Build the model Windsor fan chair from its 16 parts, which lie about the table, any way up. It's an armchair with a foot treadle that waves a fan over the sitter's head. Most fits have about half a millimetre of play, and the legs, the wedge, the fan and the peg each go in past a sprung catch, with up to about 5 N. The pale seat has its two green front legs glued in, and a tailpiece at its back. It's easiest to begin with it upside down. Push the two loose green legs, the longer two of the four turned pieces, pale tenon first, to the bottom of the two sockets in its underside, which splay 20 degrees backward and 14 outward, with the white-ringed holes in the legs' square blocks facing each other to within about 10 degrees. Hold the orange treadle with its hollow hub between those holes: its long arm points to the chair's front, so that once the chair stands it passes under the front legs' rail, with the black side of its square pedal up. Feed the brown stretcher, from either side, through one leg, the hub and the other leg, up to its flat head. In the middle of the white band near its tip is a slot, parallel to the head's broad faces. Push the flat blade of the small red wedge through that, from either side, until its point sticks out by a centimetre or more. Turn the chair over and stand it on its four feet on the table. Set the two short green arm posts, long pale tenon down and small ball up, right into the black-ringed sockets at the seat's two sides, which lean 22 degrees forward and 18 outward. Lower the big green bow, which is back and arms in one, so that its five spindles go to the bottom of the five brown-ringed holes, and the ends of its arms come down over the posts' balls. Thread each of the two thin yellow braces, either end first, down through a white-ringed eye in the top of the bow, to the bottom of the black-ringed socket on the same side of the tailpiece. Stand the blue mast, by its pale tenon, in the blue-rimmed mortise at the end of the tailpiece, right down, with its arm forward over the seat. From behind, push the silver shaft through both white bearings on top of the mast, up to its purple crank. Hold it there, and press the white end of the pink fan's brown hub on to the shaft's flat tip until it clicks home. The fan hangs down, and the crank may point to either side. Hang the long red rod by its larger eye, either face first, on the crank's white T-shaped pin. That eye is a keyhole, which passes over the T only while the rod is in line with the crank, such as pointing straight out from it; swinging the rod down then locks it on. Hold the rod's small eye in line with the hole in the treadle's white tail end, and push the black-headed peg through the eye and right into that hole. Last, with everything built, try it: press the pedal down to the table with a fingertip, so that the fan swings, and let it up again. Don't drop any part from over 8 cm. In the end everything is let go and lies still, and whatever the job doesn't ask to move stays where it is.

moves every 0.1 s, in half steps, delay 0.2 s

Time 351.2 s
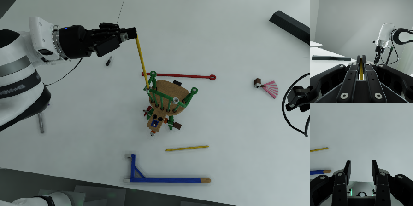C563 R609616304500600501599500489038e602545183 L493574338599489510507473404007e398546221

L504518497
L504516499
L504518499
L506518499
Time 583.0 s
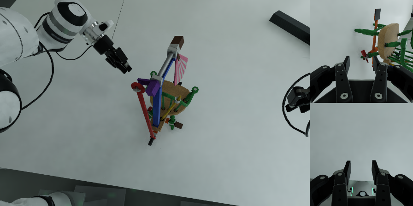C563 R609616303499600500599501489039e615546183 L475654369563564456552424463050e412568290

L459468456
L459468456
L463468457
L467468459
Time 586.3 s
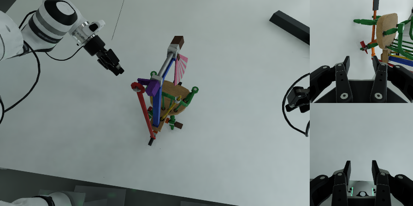C563 R609616304499600500599501489039e615546183 L468650363562565455551424460050e410563284

L530516434537504464500
L529512429541502463494
L529510425541502465500
L527510425543500467495
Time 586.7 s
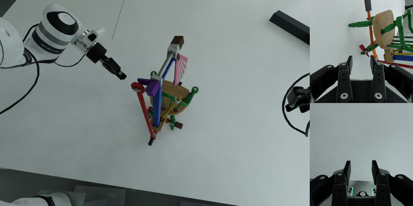C563 R609616304499600500599501489039e615546183 L471654361568562460539424449040e410561282

L527510425543500467500
L525512427546498468500
L523514428546498470500
L523516428547498474500
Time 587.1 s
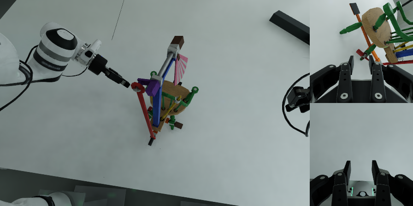C563 R609616304499600500599501489039e615546183 L477657352578555470522431431034e408556273

L521516428547498476500
L521516428549496476500
L519516430549496478500
L517516430549494480500
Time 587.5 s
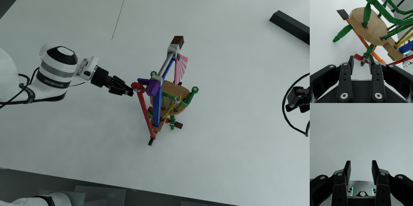C563 R609616304499600500599501489039e615546183 L481660345586548480511446416034e408553267

L517516430548494482500
L523516438542494485500
L524516448533494491500
L516510461524494496500
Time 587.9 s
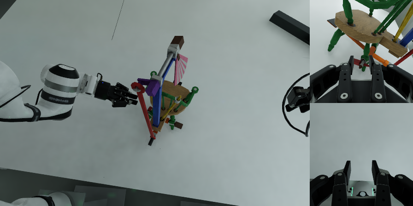C563 R609616304499600500599501489039e615546183 L485663338591540490505464407034e408551264

L516508473514494500500
L513504482508494501500
L514504486506494501500
L512508486504494501500
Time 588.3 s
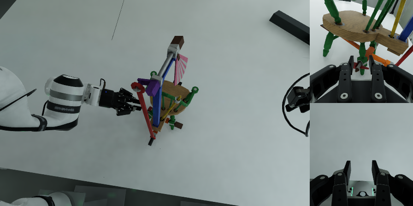C563 R609616304499600500599501489039e615546183 L490666333593536495504477403034e409551262

L512510488505494503500
L512514488503494504500
L513516490503494504500
L509514491
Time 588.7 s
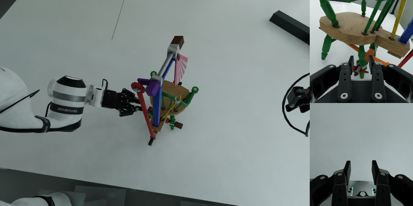C563 R609616304499600500599501489039e615546183 L493666332593536496504478402034e410551262

L505514493
L499514494
L497512494
L497512494
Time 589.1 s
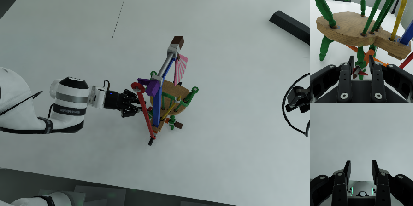C563 R609616304499600500599501489039e615546183 L495666331593536496504479402034e410551262

L497512496
L497510492
L497508492
L497504494
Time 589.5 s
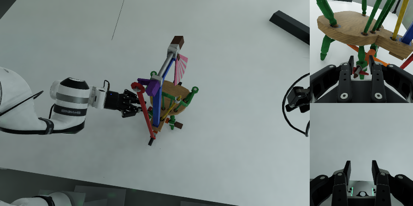C563 R609616304499600500599501489039e615546183 L495667332593537498506479402034e410551262

hold
L498496500
L498494500
L498494500
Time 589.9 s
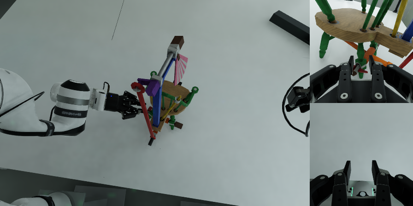C563 R609616304499600500599501489039e615546183 L495668331593538499507479402034e411551262

L498494500
L498494500
L498494500
L498494500
L498494500
L498496500
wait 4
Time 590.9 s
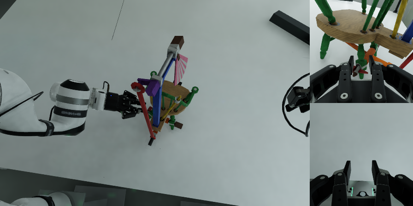C563 R609616304499600500599501489039e615546183 L495668331593537499507480402034e410550261

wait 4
L504500499
L508502499
L516506499500502498500
L524510500
L531512503
L535516505
L540522508
L540526510
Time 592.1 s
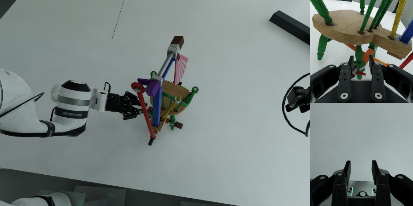C563 R609616304499600500599501489039e615546183 L496668330593537498506479402034e411550261

L542530512
L541530516
L537530518
L535528519
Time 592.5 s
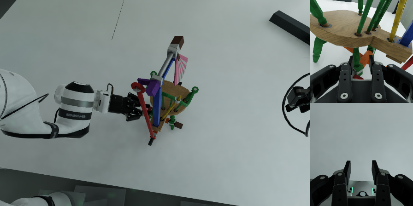C563 R609616304499600500599501489039e615546183 L500668328593536498506479402034e412551262

L533528519
L533526519
L531526517
L529524518
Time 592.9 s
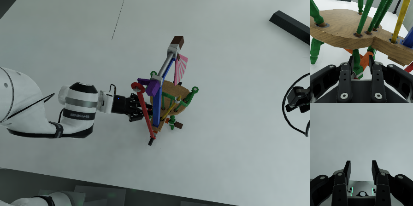C563 R609616304499600500599501489039e615546183 L502669328593536498506479402034e413551263

L527524516
L525524514
L525524514
L525522514
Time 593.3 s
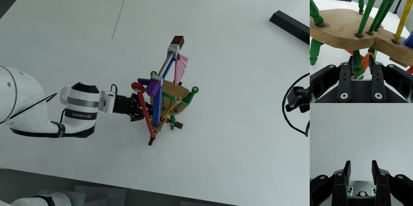C563 R609616304499600500599501489039e615546183 L503670329593536498507479402034e413552264

L525522514
L522522511
L513520508
L505512507
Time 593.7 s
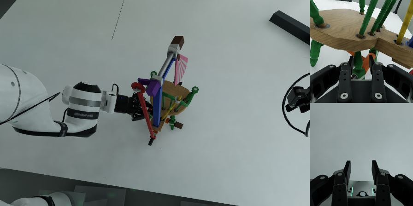C563 R609616304499600500599501489039e615546183 L504670330593536499506480402034e414552265

L497502507
L493494505
L490490502
L490490500
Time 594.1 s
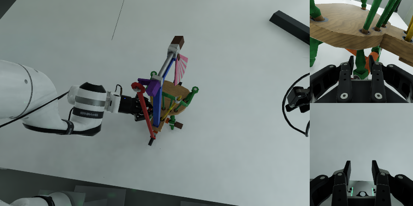C563 R609616304499600500599501489039e615546183 L507674330593537497506479402034e416554268

L492490499
L493490497
L495490495
L495492495
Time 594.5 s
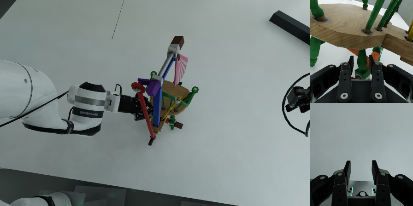C563 R609616304499600500599501489039e615546183 L507674331593537498506479402034e416554268

L495494493
L494498491
L494500491
L497500494
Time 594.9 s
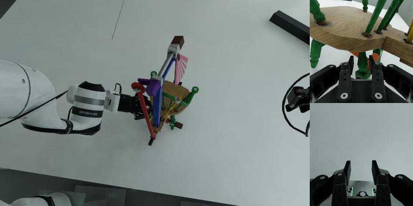C563 R609616304499600500599501489039e615546183 L507673332593537498506480402034e416554268

hold
hold
L500500500498502500466
L502500500498502500466
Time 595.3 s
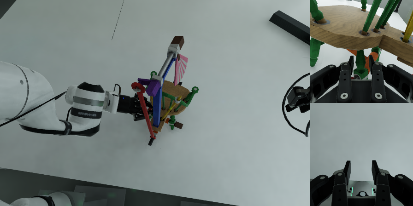C563 R609616304499600500599501489039e615546183 L506673331593537498506480402034e416554267

L502500500498502500468
L502500500498502500480
L502500500498502500480
L502500500498502500480
